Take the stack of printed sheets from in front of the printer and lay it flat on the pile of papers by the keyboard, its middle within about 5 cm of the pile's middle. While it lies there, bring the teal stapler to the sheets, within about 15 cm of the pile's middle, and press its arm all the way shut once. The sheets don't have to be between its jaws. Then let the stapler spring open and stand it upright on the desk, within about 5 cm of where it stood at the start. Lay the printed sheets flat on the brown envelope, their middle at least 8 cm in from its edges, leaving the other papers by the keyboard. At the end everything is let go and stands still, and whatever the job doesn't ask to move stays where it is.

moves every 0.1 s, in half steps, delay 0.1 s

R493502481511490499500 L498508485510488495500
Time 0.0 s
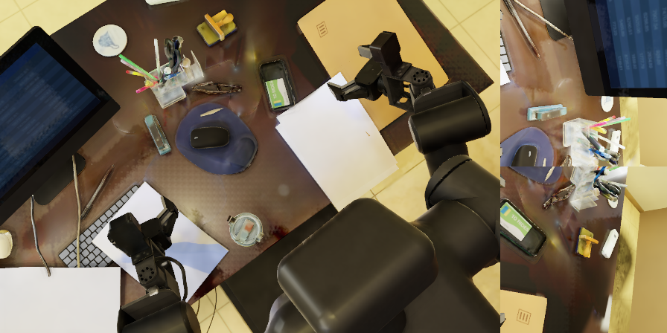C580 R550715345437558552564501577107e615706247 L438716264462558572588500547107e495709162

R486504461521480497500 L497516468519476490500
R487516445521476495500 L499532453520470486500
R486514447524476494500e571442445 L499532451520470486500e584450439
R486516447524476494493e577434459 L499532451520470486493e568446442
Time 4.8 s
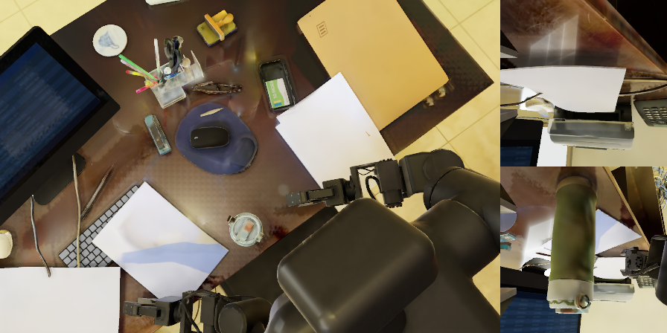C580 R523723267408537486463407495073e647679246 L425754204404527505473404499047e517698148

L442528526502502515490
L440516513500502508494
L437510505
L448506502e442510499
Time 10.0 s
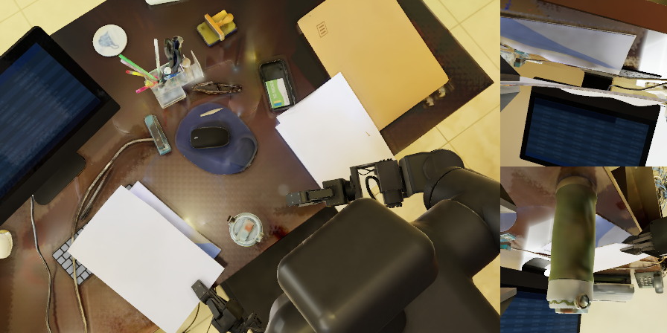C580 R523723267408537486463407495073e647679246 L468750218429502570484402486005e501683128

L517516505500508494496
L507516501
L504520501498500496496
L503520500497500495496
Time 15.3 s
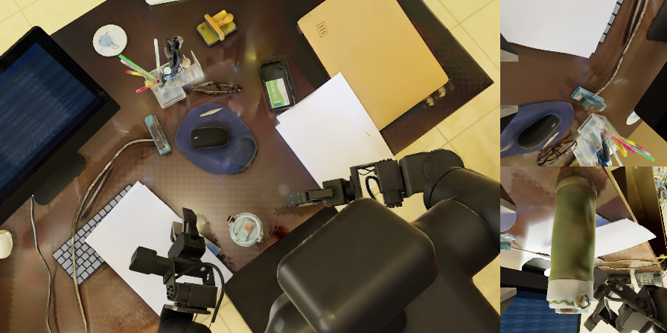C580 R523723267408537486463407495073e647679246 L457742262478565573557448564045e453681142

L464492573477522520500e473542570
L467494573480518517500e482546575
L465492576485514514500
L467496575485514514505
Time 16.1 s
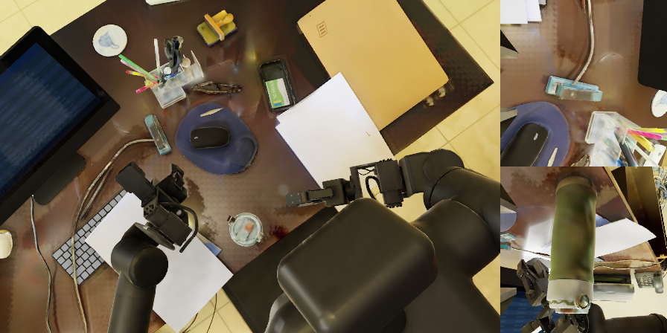C580 R523723267408537486463407495073e647679246 L446743286480579557578478558051e444693172

L474502574485514511500
L475502567485514511500
L479500556486510509500
L483500546491508508500e502498566
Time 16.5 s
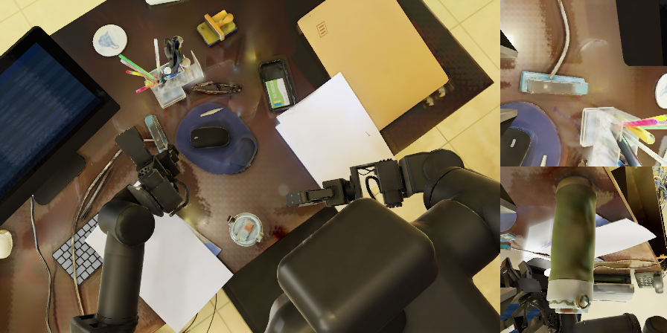C580 R523723267408537486463407495073e647679246 L441744299479584550585490552051e442693190

L493500529495506503500
L493500523496504502500
L491500522495504503500
L493498523496504504500
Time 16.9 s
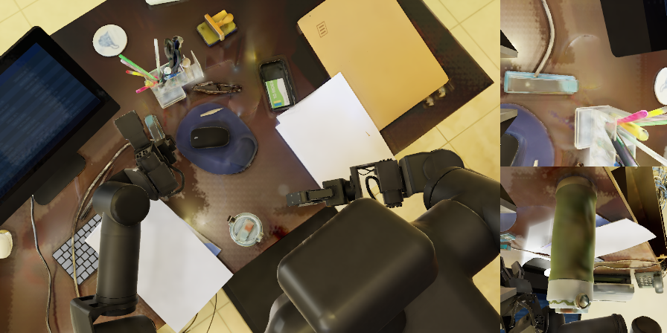C580 R523723267408537486463407495073e647679246 L439745304479586547587495549051e442693199

L495498520496504504500
L495500517
L497500516496504502500
L496502513
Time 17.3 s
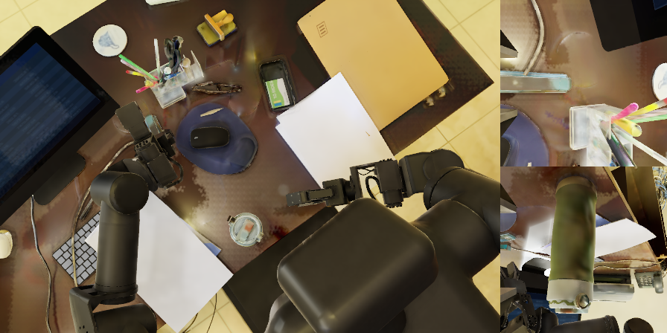C580 R523723267408537486463407495073e647679246 L438745308478587545588498547051e442692204

L497500516497502503500
L498500511
L499498507
hold
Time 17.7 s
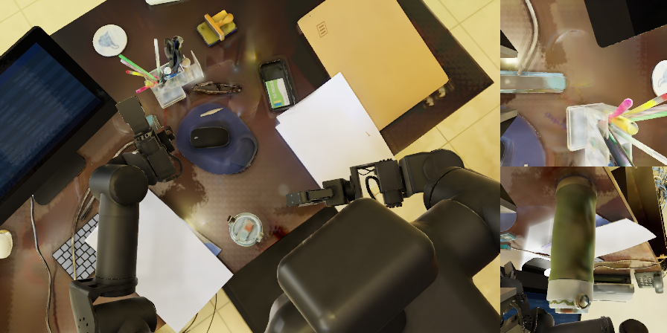C580 R523723267408537486463407495073e647679246 L437745310477587544589500547051e442691207

hold
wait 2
L491514522497502500500
L481530539496504499500
L477536547
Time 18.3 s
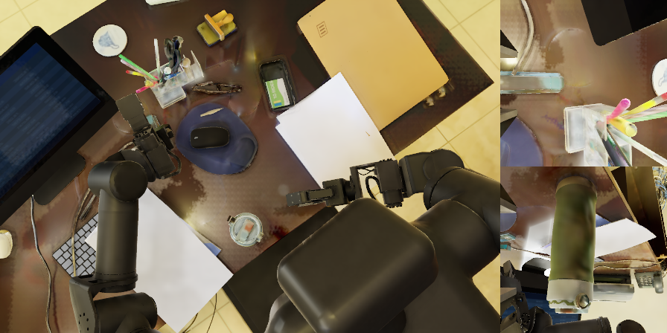C580 R523723267408537486463407495073e647679246 L436748313478587543589500545051e442690210

L474538544496502499500
L480546541
L479548535
L484552526
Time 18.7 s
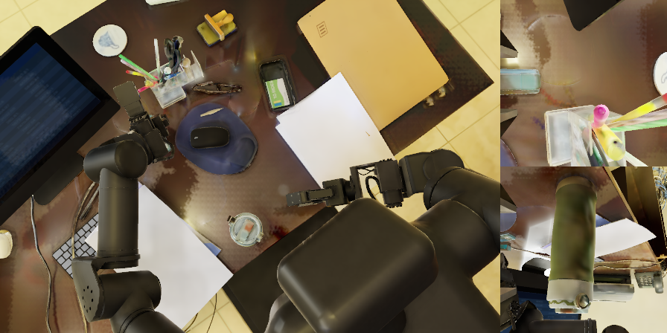C580 R523723267408537486463407495073e647679246 L432756322479588542590500544051e445687221

L487550523
L490538518
L492526512
L495510506500500500460
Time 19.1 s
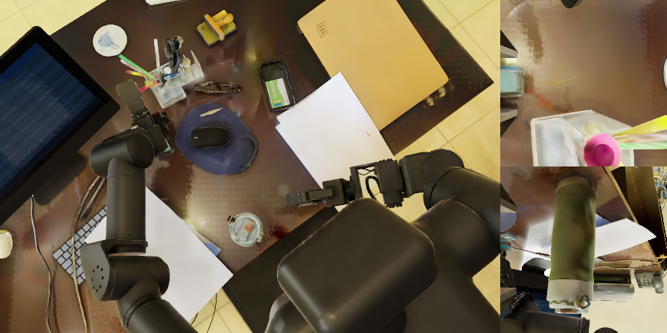C580 R523723267408537486463407495073e647679246 L430765326479589542590500544051e448686228

L499502504500500500460
L500498503500500500460
L501500501500500500468
L500500500500500500468
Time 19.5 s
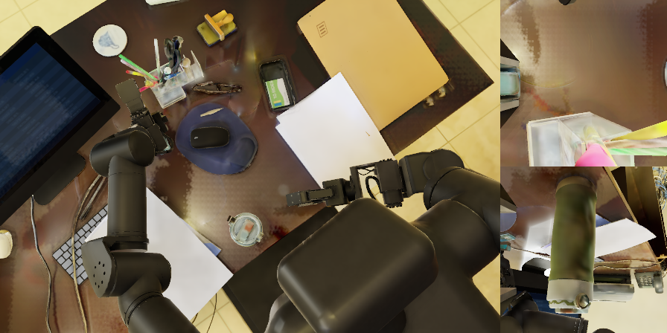C580 R523723267408537486463407495073e647679246 L429766326479589541590500544033e449685229

L500500500500500500468
L513494504
L526488507
L530466503
L522446493
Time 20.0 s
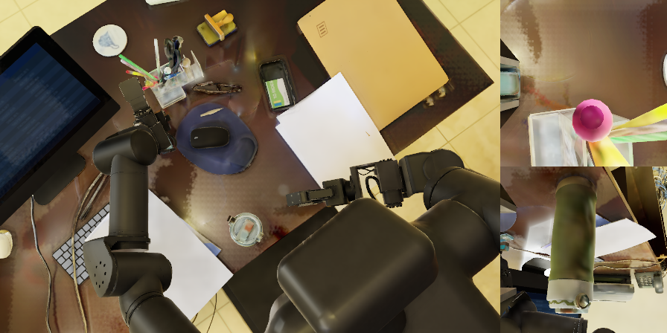C580 R523723267408537486463407495073e647679246 L432764327479589541590501544033e449685228

L509434487
L508432485
L505460491
L501486499
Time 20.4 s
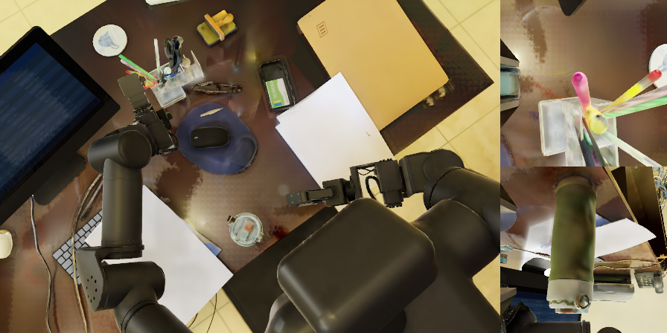C580 R523723267408537486463407495073e647679246 L435752324479589541590501544033e446686224

hold
hold
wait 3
R477504517499496501500 L497496476500490497490
R455508535496490502500 L496492453500480497490
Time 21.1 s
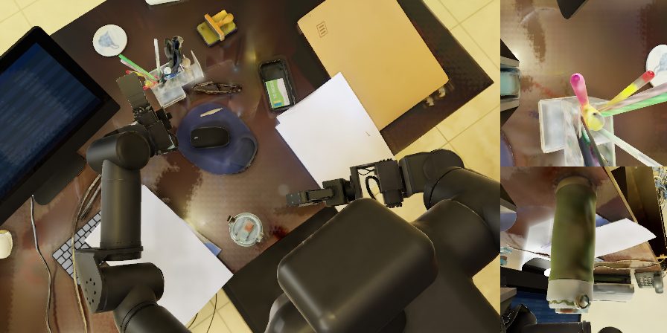C580 R522724267408537485463407495073e646680248 L435751323479589541589500545033e446687222

R445510547497486503500 L494494441498476496490
R443510549499486504500 L498496442500476494490
R443510549497488506500 L494494444500476494490
R443510549496488504500 L494496441498476496490
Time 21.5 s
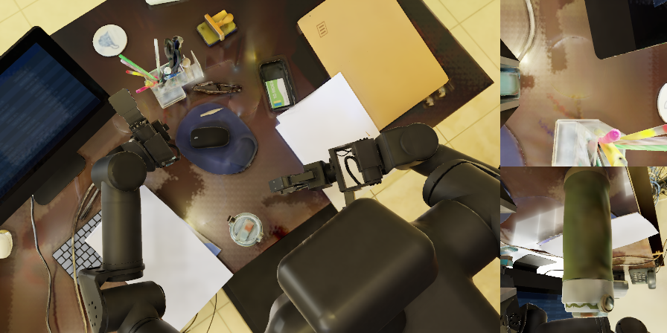C580 R512726275409534476466406495073e637691263 L434750312475590536581499559033e446692213

R443512546497486503500 L493496442498476496490
R442510544499486504500 L493498442498476496490
R437510540496486504500 L490500443498474496490
R435510536495486506500 L490500443500476494490e517522451
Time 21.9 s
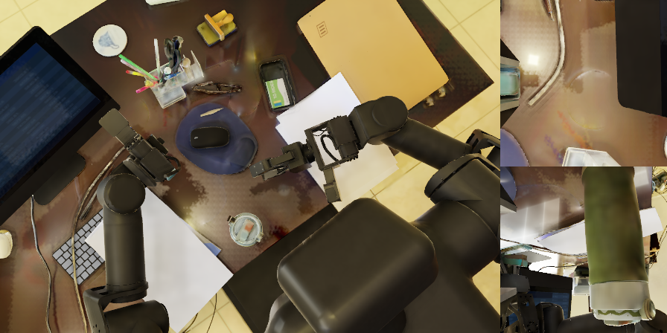C580 R501728283411531467469405494073e624698277 L432749300471591530569498573033e447697203

R432510531495484506500 L490502445500472494490
R431510524496484504500 L489502450498468496490
R427510515496484504500 L492502452497468495490
R428512508496484504500 L492502452498468493490
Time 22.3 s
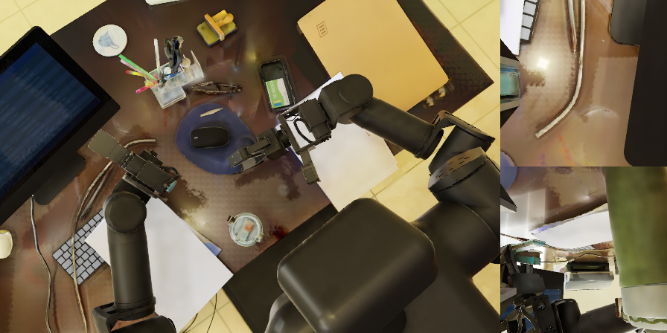C580 R487731289415526454473404495073e604702289 L428749288468592521550498587033e451701194

R428512500496488504500 L490502454500468494490
R427512494496490504500 L490504454500468494490e487492464
R431512481496490502500 L489504455498468493490e447462460
R433512475496492502500 L485504451494470497490
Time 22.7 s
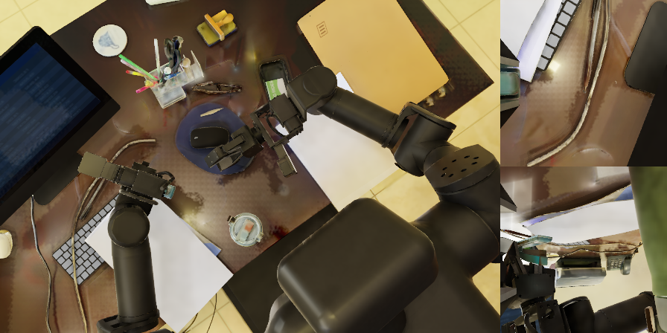C580 R474734288418523448476403495073e589703294 L427749280469594514530496595033e450701188

R436512467497492503500 L483502456496470499490
R440512462497490503500 L486504455497470497490
R463504475499494501500 L491500474499484499490
R469504478497496500500 L490500478499486499490
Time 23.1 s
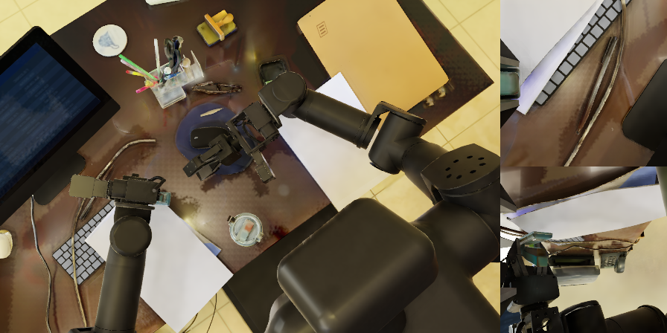C580 R462736281421520442478403496073e575702295 L423750270469595504508498600033e440691182

R466508475497496500500e469488510 L490502475500482497490e478474494
R463506470e465486512 L487502472499482499490
R481506483 L494500486499490501490
R486506485500496500500 L495500490500490500490
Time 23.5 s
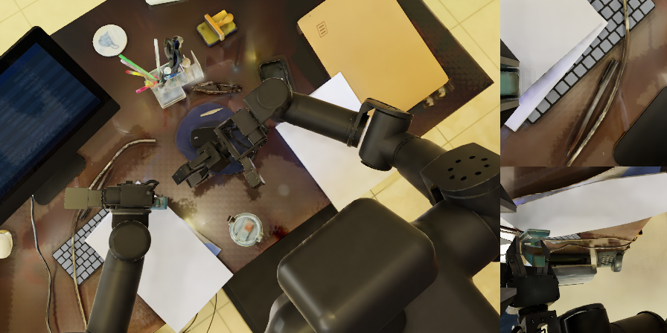C580 R457737277422520441478403496073e570700296 L422750266470596501497499600033e437688181

R484504485 L495500488499490499490e484482499
R482502484 L492500488499490499490e484480499
R485502487499498501500 L494498492500494500490
R488502489e485488511 L495498493500494500490
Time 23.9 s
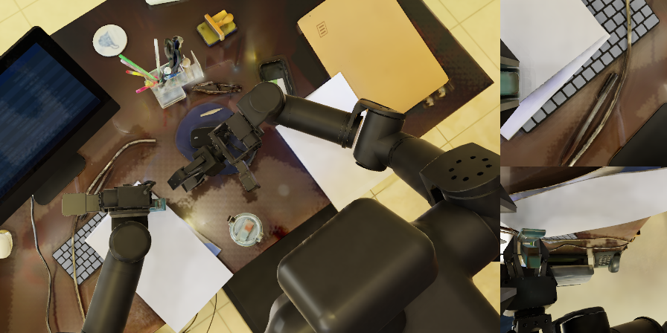C580 R454738275423519440479402496073e566700296 L421751263472596498490500600033e435685181

R490502491e489488512 L495500493
R492506491 L495502493500494500490e487484502
R491504492500498500500 L497502492500494500490e485480502
R490502491 L494498495500496500490
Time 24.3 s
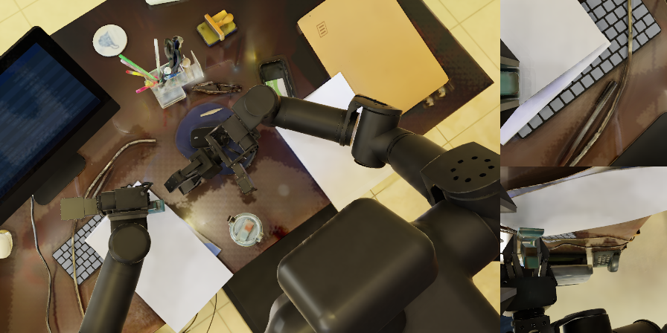C580 R452738273423519439479402497073e565698297 L421751261472596496486500599033e434684180

R494502495 L496498499
R498500496
L497498503
L497498503
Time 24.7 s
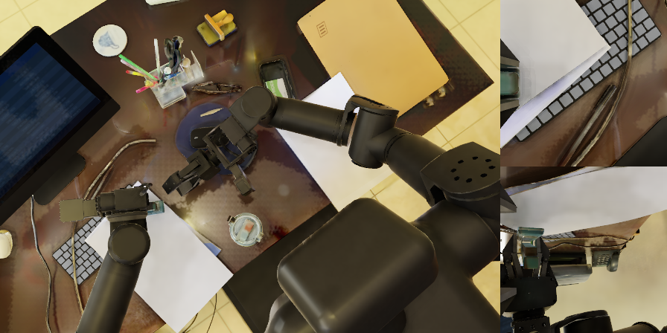C580 R451739272423519439479402497073e563698297 L420751261473596496485500599033e433682180

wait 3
R482504487
R467510474
R458512466
R463512472500498500500
R475506483e466482502
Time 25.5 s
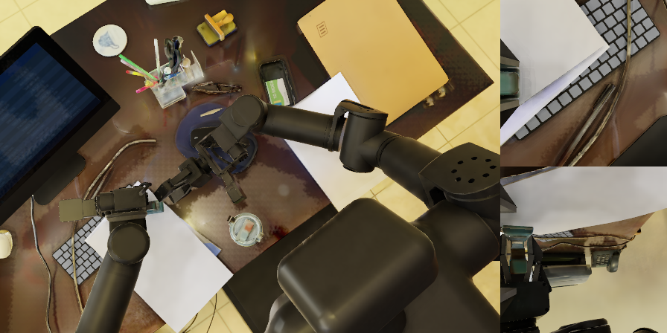C580 R445740267424518438479402497073e557697294 L420751261473596496485500599033e433682180

R479506487
R484512488
R482508487
R484504491
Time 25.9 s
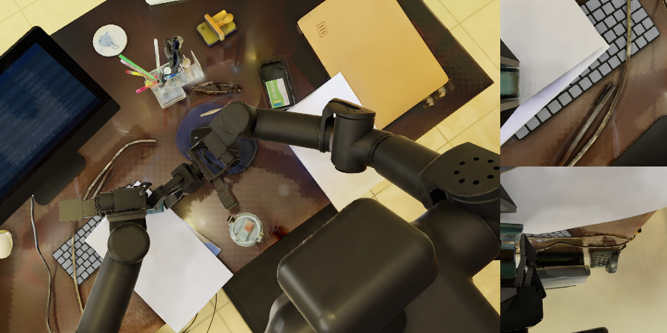C580 R441742264424518438479402497073e552695294 L420751261473596496485500599033e433682180

R488504492
R493504496
R497506500500500500483e491488510
R499508501500500500483e492486512
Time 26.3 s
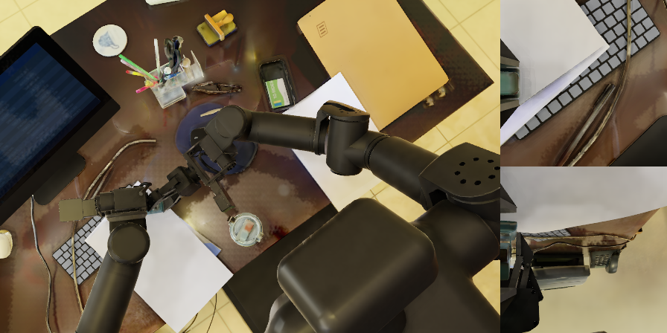C580 R439742262424517438480402498071e549694293 L420751261473596496485500599033e433682180

R507518504504498498462
R507516507501500499471
R506514505501500499481
R502506504500500500463
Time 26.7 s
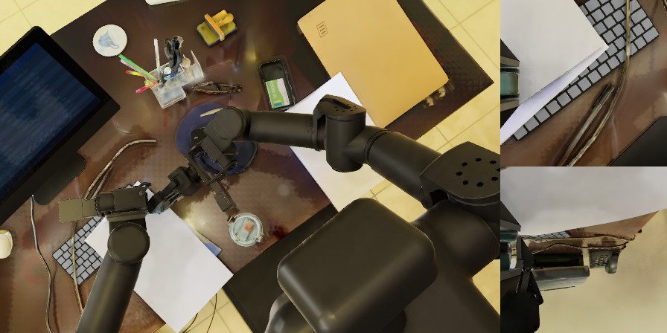C580 R440744263424518437480402497037e548693294 L420751261472596496485500599033e433682180

R500506503500500500465
R500504503501500499467
R500504503501502499467
R500504503501502499467
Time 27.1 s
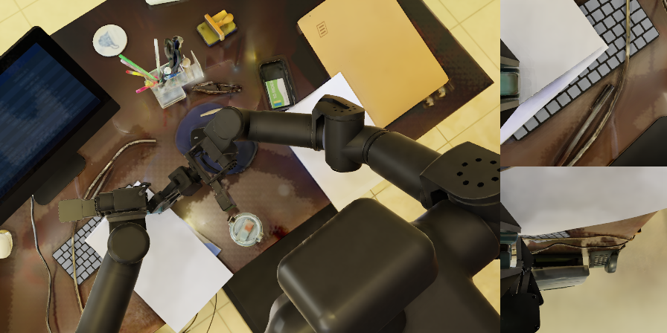C580 R440744263424517437480402498034e548692294 L420751261472596496485500599033e433682180

R500506503
R500504503
R500504503
R499504501
R499504501
R500504503
R500504503
R499504501
R499504501
R500504503
R500504503
R499504501
R499504501
R497502503501500499507
R496498504
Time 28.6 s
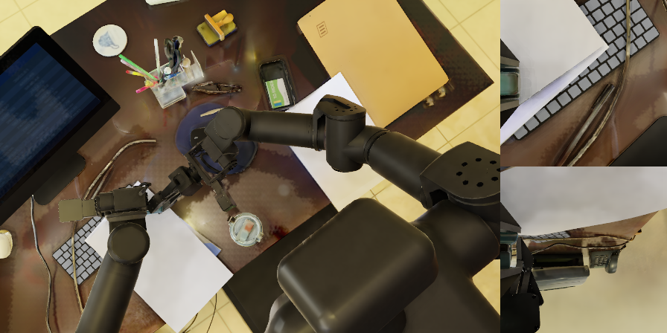C580 R440744263424517437480402498034e548693294 L420751261472596496485500599033e433682180

R495496503500500500521
R495494503500502500520 Le488484505
R496496504503502500532 Le488484505
R499500504503502500521 L493496499
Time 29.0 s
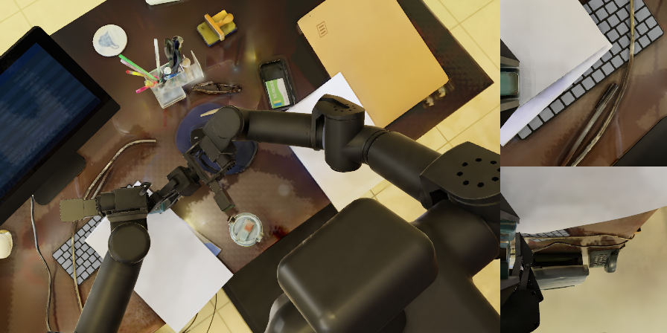C580 R439743263424518437479402497056e548692294 L421751261473596496485500599033e432681181

R500500503500500500514 L493500496
L494504495
L497504495
hold
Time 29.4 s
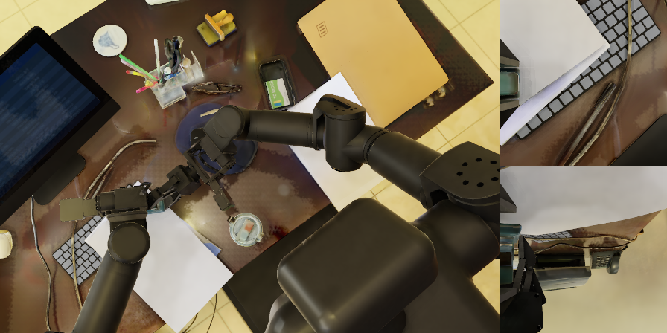C580 R439743263424518438479402497073e548692294 L420751261473596496485500599033e431681181

hold
R522494517
R544488534
R555490549
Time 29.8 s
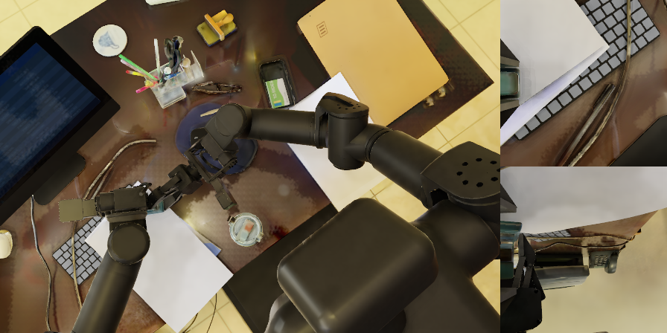C580 R441742265424518437479402496073e551693296 L420751261473596496485500599033e431680181

R554488545e559496542 Le489484506
R552482544499506501500e572498540 L507496519500514503490e487482515
R554486545503510500500 L514490539502528507490
R553482542501516499500 L520492550503532505490
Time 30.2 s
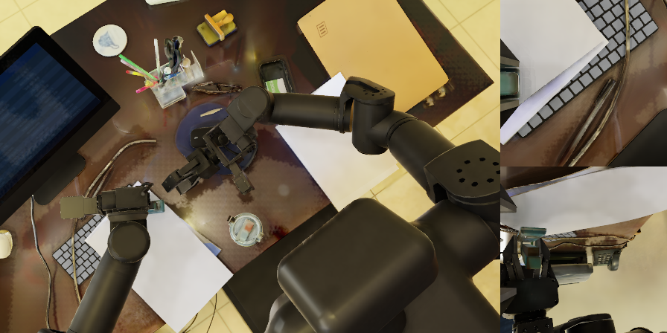C580 R452739274423518439479402497073e565693303 L421750263471596498491500600033e430678183

R552476544500522500500 L520494547503532503490
R553474542500524500500 L518492546504532504490
R552476541500524500500 L518492546503532505490
R552474541501522501500 L520494547503532505490e489482530
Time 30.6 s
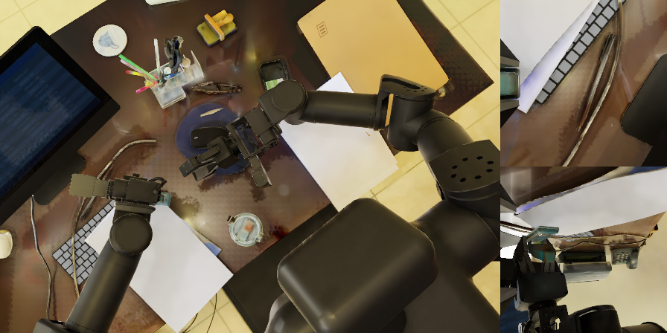C580 R462734284414519452478402499073e585695305 L425749272468595507515497599033e429677187

R552476541503522500500 L518494549503532505490e488480532
R552476544501524499500 L515492546502532507490
R551474542500524500500 L515494549503532505490
R552474541500524500500 L514496547502532504490
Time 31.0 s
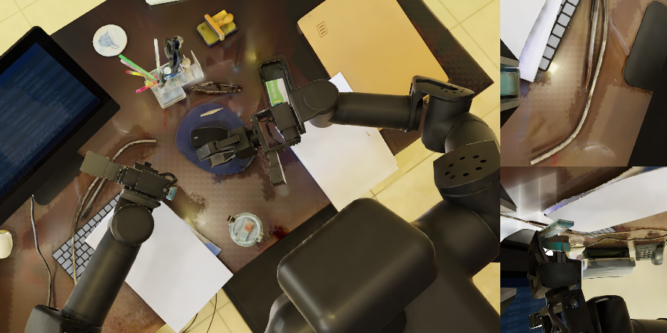C580 R472729292408520467478402501073e602693304 L428748282467593517538497593033e428675192

R553474540500524500500 L514496547502532504490
R555474538501524499500 L513498552503530505490
R553472537501522499500 L511498553503528505490
R556470534501522499500 L512500556502528504490
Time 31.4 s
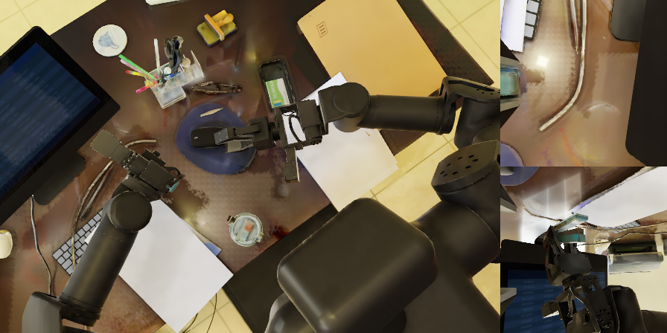C580 R482723301404520483479402504073e617688302 L431747292469592526558497582033e428674198

R556468534501524499500 L512500559502526504490
R553470528503530500495 L509502559502524504490
R548470527503534500495e556474470 L509504559502526504490
R548472519500536500491 L505506561502526504490
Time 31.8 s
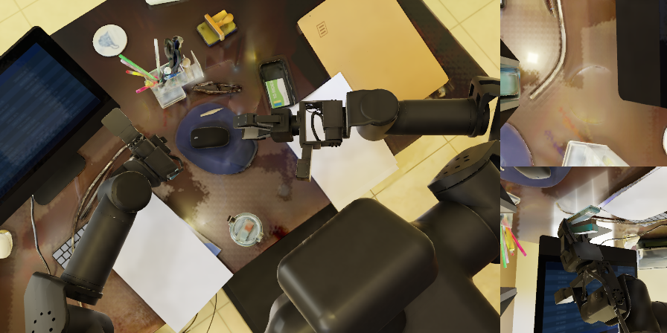C580 R493716308402521503479402506071e629681299 L434748304472590533573498569033e429673207

R548472521501538499493 L505504561503524505490
R548472516501538499490 L503506559503524505490
R548468516501538499493 L506508559502526504490
R547468513500538500490 L500518554502522504490e524502548
